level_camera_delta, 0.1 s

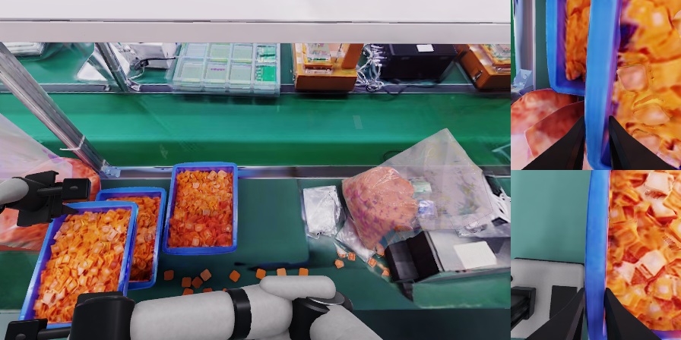R -281 574 1, -48 88 3, -9 -8 99, 17. L -397 579 231, 18 97 18, 13 16 -98, 19. Camera 753, 1 87 49, 100 -1 0

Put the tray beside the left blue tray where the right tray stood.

R525502509500501500492 L525500510502500500491
